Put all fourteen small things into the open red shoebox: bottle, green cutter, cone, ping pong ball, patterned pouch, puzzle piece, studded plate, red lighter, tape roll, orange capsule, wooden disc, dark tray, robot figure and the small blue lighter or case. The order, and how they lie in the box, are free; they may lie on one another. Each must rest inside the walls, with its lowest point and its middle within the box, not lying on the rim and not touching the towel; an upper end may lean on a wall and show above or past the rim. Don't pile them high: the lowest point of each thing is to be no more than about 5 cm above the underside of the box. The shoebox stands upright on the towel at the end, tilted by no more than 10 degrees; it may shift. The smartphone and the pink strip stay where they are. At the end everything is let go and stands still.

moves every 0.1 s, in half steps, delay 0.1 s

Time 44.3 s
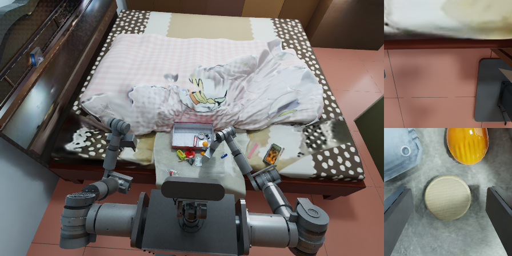C556 R534813405485598509552500585046e596761341 L408788402501600502600499495080e398766344

R499516498500500500476
R500506500500502500476
R500500500500500500491
R500500500500500500492
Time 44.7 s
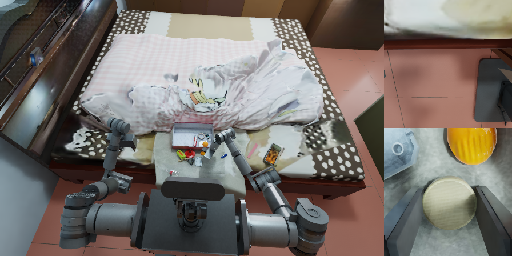C556 R534815405485598510552500585031e596762341 L408788402501600502600499495080e398766344

R500480500500500500492
R500458500
R488436517505516504490
R477424533508532509490
R463428545508536509490
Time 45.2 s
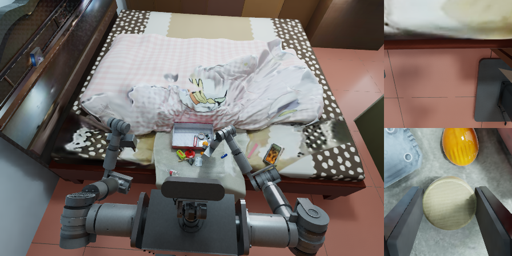C556 R533807407485598512559499580031e594759343 L408788402501600502600499495080e398766344

R454438555508536509490
R452446556508534509490
R455450553508534509490
R472470529505518506490
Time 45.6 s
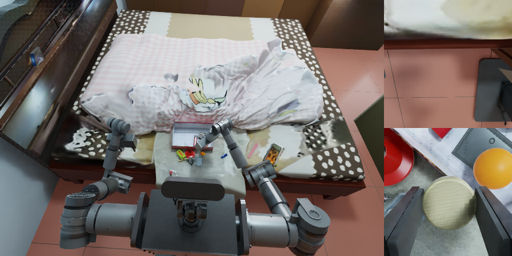C556 R525795418484596522579499561031e587754347 L408788402501600502600499495080e398766344

R489490507
hold
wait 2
R494506506502506501490
R487512515501512502490
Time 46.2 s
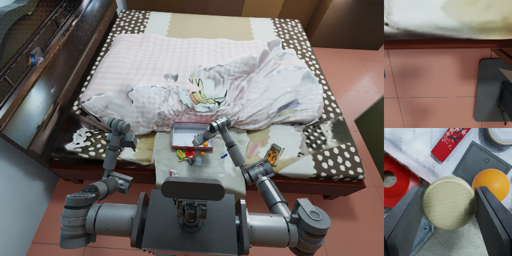C556 R523792421483595525583500556031e584751348 L408788402501600502600499495080e398766344

R485514516501514502490
R485514516503516503490
R485516516503518505490
R485518516503520505490
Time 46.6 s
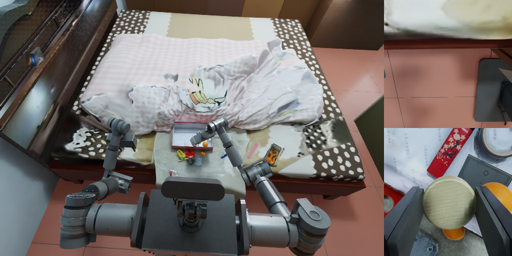C556 R520795425484595529589501546031e581751347 L408788402501600502600499495080e398766344

R487518517503520505490
R488520513503518505490
R489522509503520505490
R492526506503520503490
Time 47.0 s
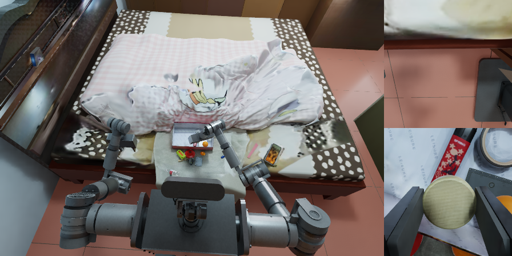C556 R518799429485593533595503532031e579752345 L408788402501600502600499495080e398766344

R493528504503518503490
R496528501503518505490
R499530498503520505490
R499532498501512502490
